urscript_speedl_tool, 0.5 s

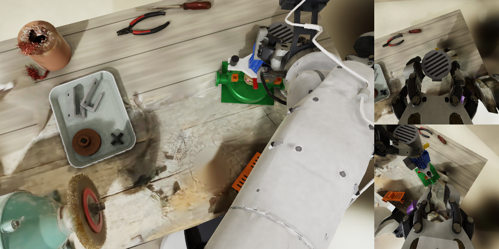R 360 473 256, -63 63 46, 59 0 81, 31. L 202 467 274, 2 68 74, 100 0 -4, 67. Camera 703, 4 98 21, 100 -4 0

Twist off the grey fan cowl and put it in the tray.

speedl(in_tool([0.000, 0.000, 0.000, 0.00, 0.00, 0.00]), a=5) # right
rq_move(192) # right
speedl(in_tool([0.016, 0.001, -0.012, 0.00, 0.00, 0.00]), a=5) # left
rq_move(197) # left
